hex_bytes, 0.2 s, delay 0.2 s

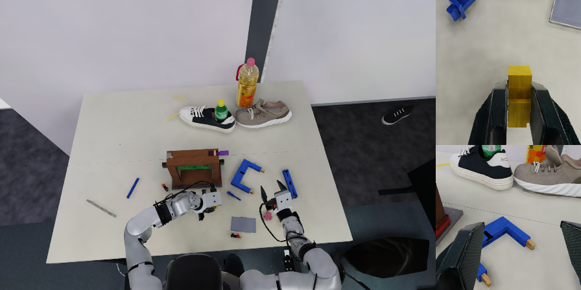R 193 872 300, -29 17 94, 95 -7 31, 59. L -14 991 252, 53 85 8, 15 1 -99, 14. Camera 1035, 0 88 47, 100 -1 0

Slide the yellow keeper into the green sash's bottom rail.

80080080080080080045C7F97FC7FF800800800FFF
